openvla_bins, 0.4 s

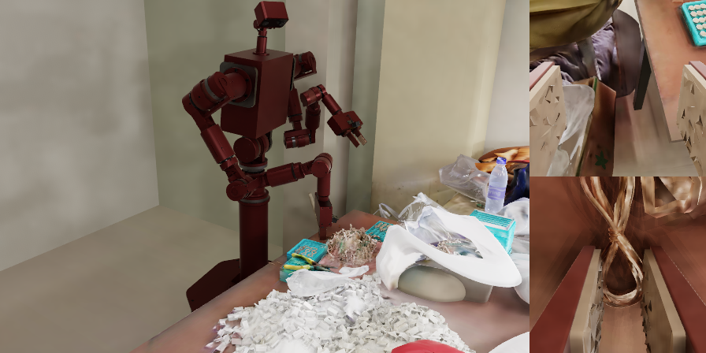R 209 213 1897, 1 94 34, 3 34 -94, 12. L 389 -139 2142, 53 79 -30, -73 24 -65, 37. Base. Head -34 57. Camera 863, 0 -94 -34

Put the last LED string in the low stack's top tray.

116 126 129 127 128 129 4 128 128 128 128 128 128 125 128 128 128 128 128
